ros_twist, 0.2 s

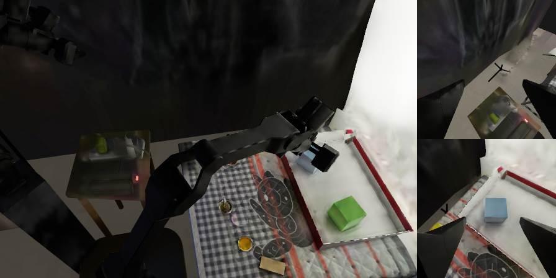R 557 -429 146, 68 -9 -72, -15 -99 -1, 81. L 350 253 292, 77 2 -63, 2 -100 0, 86. Camera -3 -510 769, 51 38 -77, 60 -80 0

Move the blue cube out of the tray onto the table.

right_twist: {linear: {x: 0.118, y: -0.084, z: -0.124}, angular: {x: 0.00, y: 0.04, z: -0.06}}
right_gripper: {position: 0.080}
left_twist: {linear: {x: 0.000, y: 0.000, z: 0.000}, angular: {x: 0.00, y: 0.00, z: 0.00}}
left_gripper: {position: 0.086}
